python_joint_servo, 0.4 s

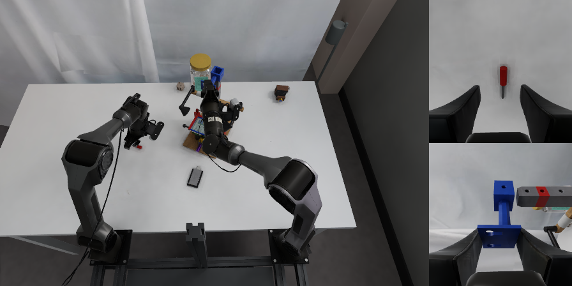R joints 31 105 -68 60 -51 43, 445 -29 298, 100 10 1, 1 1 -100, 42. L joints -7 115 -81 15 61 89, 387 250 71, 7 22 -97, -94 34 1, 52. Camera -142 -38 951, 50 -1 -87, -1 -100 1
right.servo_j([0.544, 1.837, -1.185, 1.054, -0.886, 0.743])
right.gripper.move(0.042)
left.servo_j([-0.121, 2.015, -1.417, 0.260, 1.072, 1.550])
left.gripper.move(0.052)

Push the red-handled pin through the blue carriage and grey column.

right.servo_j([0.545, 1.838, -1.184, 1.052, -0.888, 0.744])
right.gripper.move(0.000)
left.servo_j([-0.123, 2.025, -1.403, 0.276, 1.073, 1.551])
